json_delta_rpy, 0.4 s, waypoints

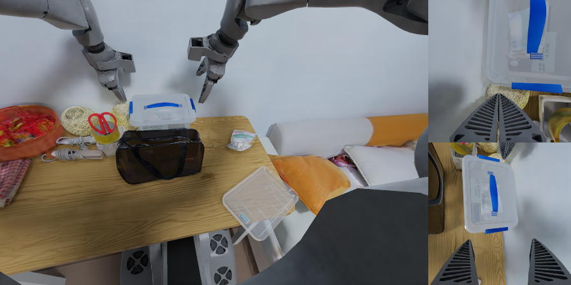R 507 -122 264, 40 19 -90, 91 -4 40, 118. L 587 193 157, 25 -8 -96, -97 -10 -24, 0. Base. Head -15 49. Camera -115 9 633, 64 -24 -73, -21 -97 14

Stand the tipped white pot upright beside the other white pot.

{"right": {"position": {"x": -0.1, "y": 0.0, "z": -0.3}, "grip": 1.00}, "left": {"position": {"x": 1.8, "y": 2.1, "z": -26.2}, "rotation": {"roll": -0.1, "pitch": -0.2, "yaw": 0.3}}}
